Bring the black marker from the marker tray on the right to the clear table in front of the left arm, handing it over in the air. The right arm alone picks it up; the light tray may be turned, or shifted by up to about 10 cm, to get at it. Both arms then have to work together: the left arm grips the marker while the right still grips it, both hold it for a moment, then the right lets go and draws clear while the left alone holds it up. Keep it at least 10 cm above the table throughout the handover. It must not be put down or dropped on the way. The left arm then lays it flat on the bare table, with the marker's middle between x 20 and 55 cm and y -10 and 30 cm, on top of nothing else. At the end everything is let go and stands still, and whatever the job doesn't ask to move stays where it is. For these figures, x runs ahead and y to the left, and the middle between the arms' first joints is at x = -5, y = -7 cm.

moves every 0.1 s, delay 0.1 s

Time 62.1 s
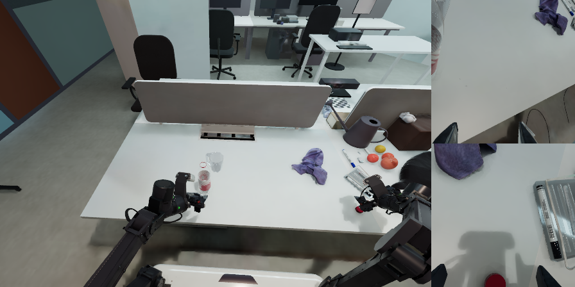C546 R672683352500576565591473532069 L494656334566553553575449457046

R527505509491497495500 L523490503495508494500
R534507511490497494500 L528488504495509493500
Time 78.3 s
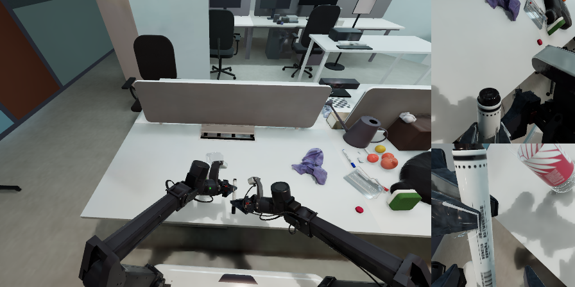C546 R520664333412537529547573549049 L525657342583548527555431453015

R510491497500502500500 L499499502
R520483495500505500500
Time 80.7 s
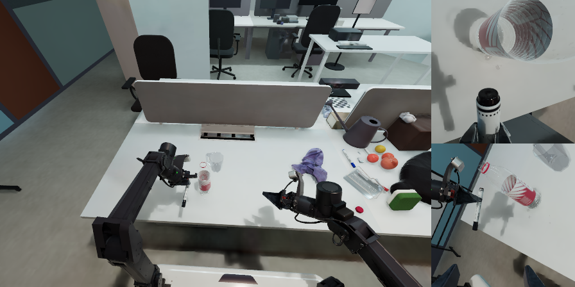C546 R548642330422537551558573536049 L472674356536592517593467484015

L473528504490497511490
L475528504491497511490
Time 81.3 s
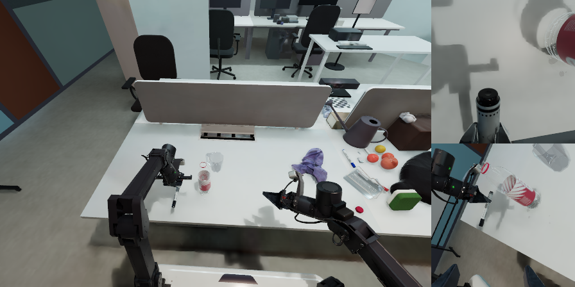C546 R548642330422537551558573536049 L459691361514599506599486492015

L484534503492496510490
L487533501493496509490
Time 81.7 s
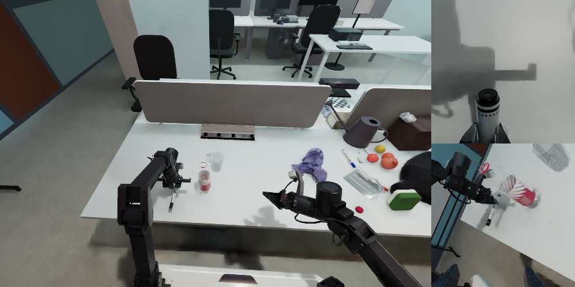C546 R548642330422537551558573536049 L455701363504600501600496496015

L496519496497499501490
L497520496
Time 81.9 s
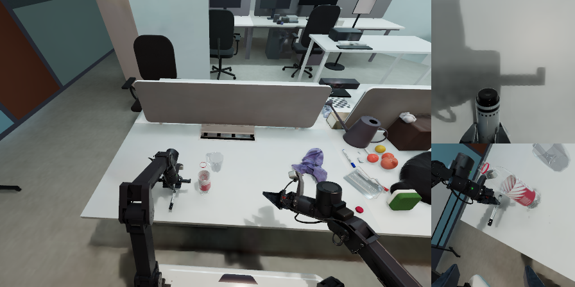C546 R548642330422537551558573536049 L454704364503600501600497497015

L497517495497500501490
L498514495
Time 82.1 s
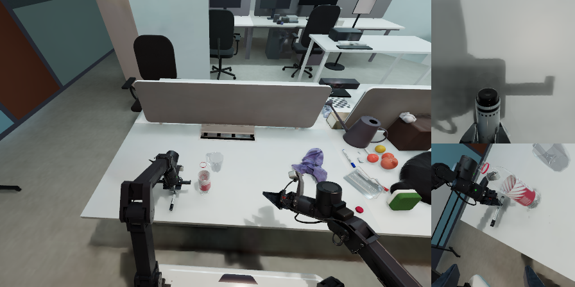C546 R548642330422537551558573536049 L454707364503600501600497497015

L498512495497499501490
L499511494497499500490
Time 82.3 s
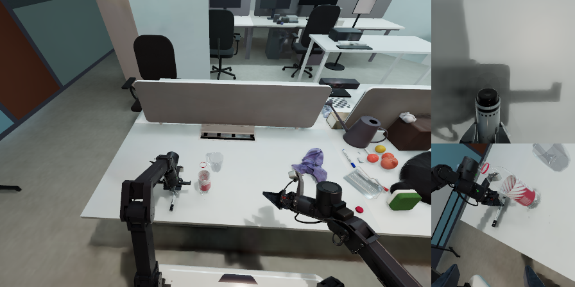C546 R548642330422537551558573536049 L453709364503600501600497497015

L499511493497500500490
L499512493497500500490
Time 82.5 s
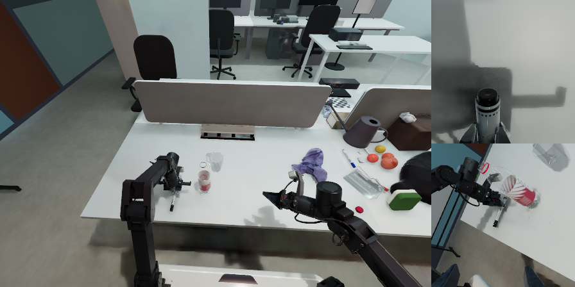C546 R548642330422537551558573536049 L453710364503600501600497497015

L499511494497500501490
L499508494497499501490
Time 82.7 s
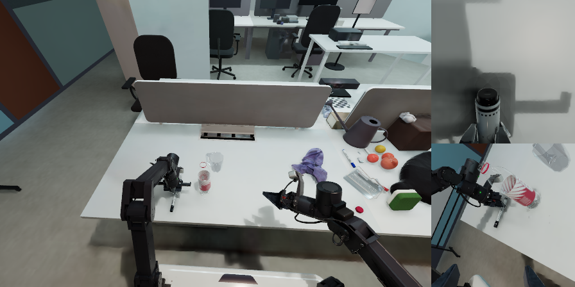C546 R548642330422537551558573536049 L453711364503600501600497497015

L499506494497499500490
L499506493496500500490
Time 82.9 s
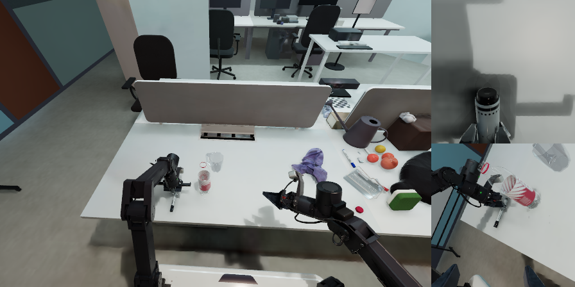C546 R548642330422537551558573536049 L453711364502600502600498497015

L500506493496500500490
L500505493497499500490
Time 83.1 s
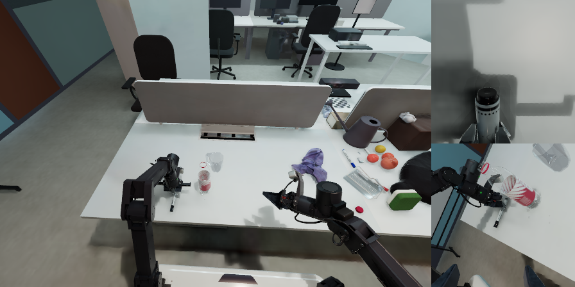C546 R548642330422537551558573536049 L453712364502600501600498497015

L500503494
L500504494
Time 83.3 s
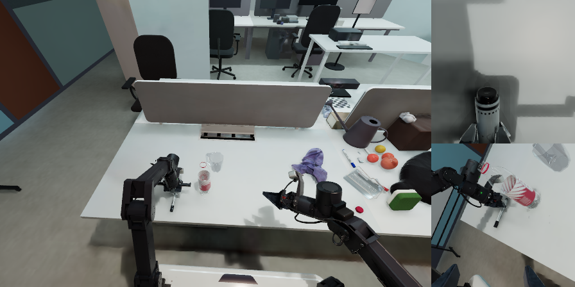C546 R548642330422537551558573536049 L453712364502600501600498497015

L500503494
L500502494497500500529
L500501494497500500528
L500500494497500500522
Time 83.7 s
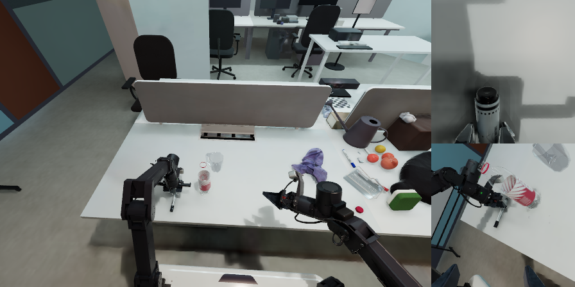C546 R548642330422537551558573536049 L453712364502600500600498497037

L500498496498500500505
L500492497
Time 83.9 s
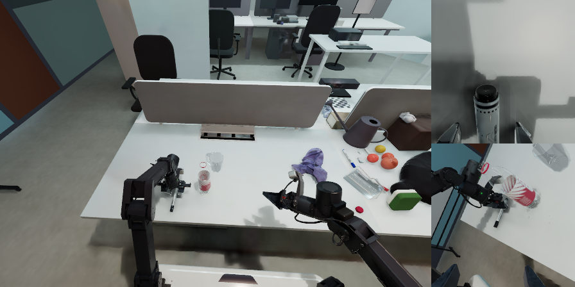C546 R548642330422537551558573536049 L453712363502600499600498497042

L500486497
L500469497
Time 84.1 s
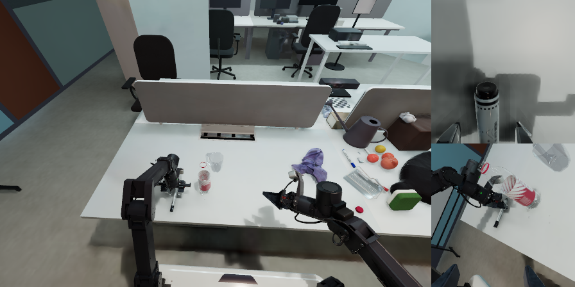C546 R548642330422537551558573536049 L453711363502600499600498497042

L500452497
L500448497
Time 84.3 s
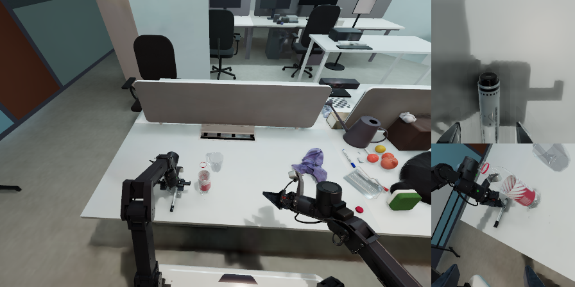C546 R548642330422537551558573536049 L453703364502600500600498497042

L500455494
L500475493
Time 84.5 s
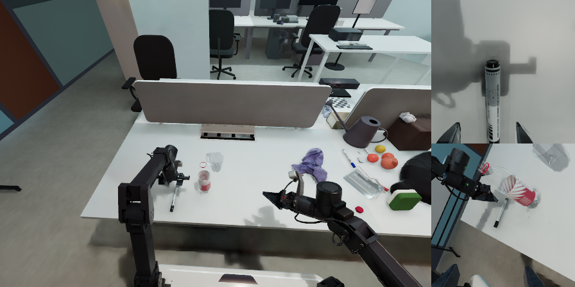C546 R548642330422537551558573536049 L453694365502600500600498497042

L500489494
L500496495
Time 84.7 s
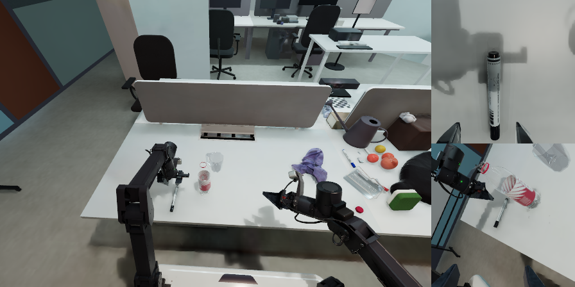C546 R548642330422537551558573536049 L453692364502600499600498497042

L500497496
L500497497
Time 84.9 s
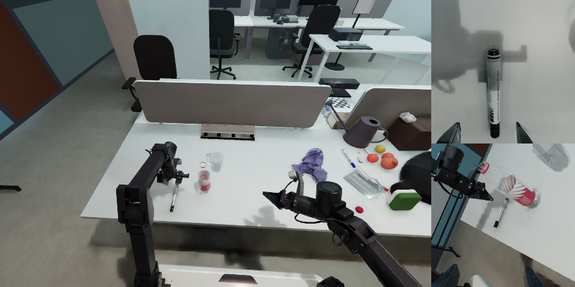C546 R548642330422537551558573536049 L453692363502600498600498497042

L500497498
L500498499
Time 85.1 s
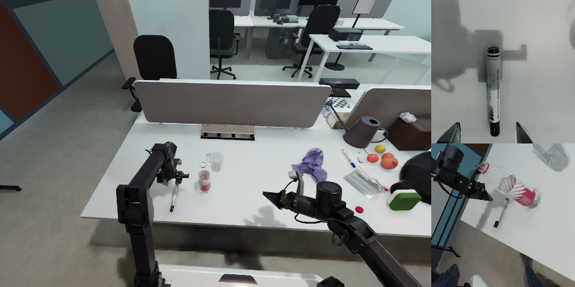C546 R548642330422537551558573536049 L453692363502600498600498497042

hold
hold
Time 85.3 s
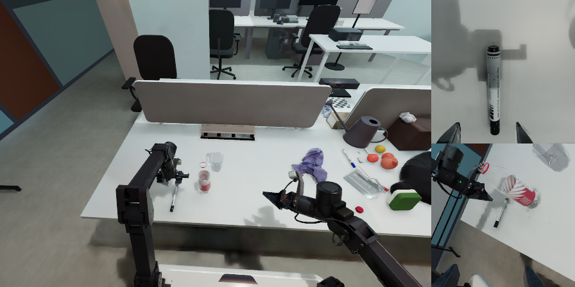C546 R548642330422537551558573536049 L453691363502600498600498497042

hold
hold
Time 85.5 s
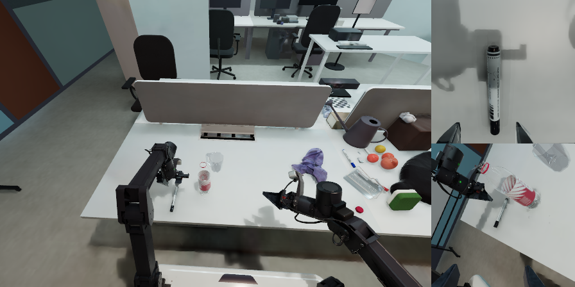C546 R548642330422537551558573536049 L453691363502600498600498497042

hold
hold
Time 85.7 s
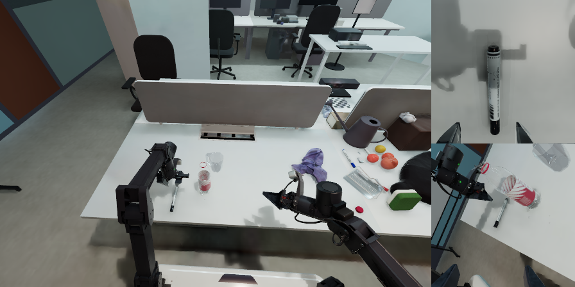C546 R548642330422537551558573536049 L453691363502600498600498497042

hold
hold
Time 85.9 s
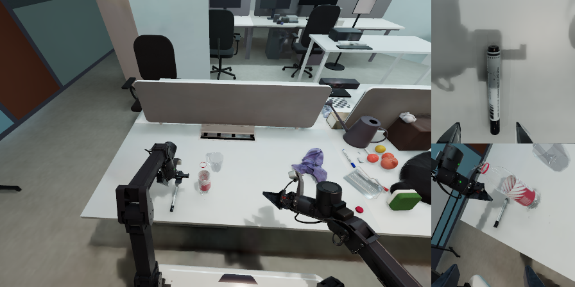C546 R548642330422537551558573536049 L453691363502600498600498497042

hold
hold
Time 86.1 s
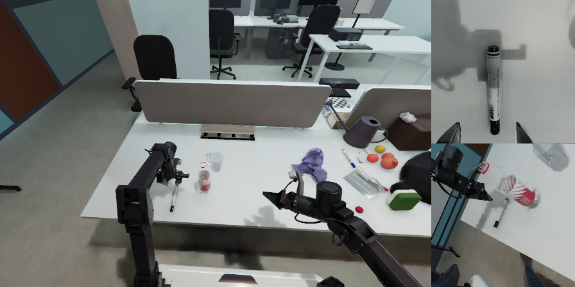C546 R548642330422537551558573536049 L453691363502600498600498497042

hold
hold
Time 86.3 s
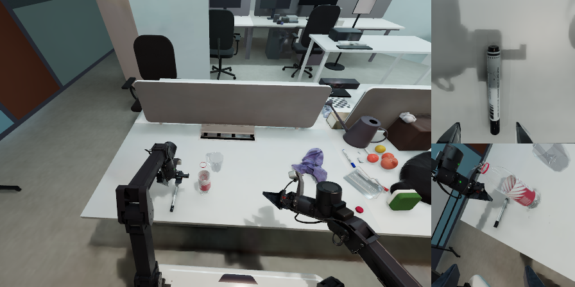C546 R548642330422537551558573536049 L453691363502600498600498497042

hold
hold
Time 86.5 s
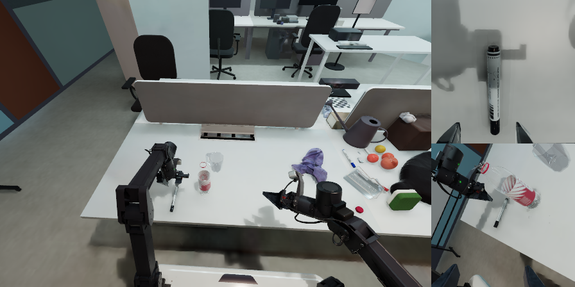C546 R548642330422537551558573536049 L453691363502600498600498497042

done
